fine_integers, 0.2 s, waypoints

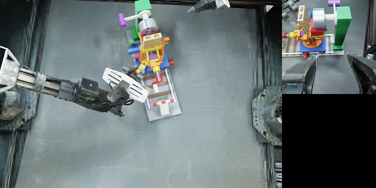R 291 -113 216, -24 77 -59, 96 30 0, 50. L 116 24 87, 65 -34 -68, -47 -88 0, 12. Camera -184 7 948, 25 1 -97, 5 -100 1
29111,-11270,21625,-13641,-18477,-6844,5009,11638,2373,8671,26371,-6578,11539,1241

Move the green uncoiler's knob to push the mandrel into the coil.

29094,-11347,21605,-13625,-18478,-6821,5018,6812,477,8675,26283,-6517,11548,916
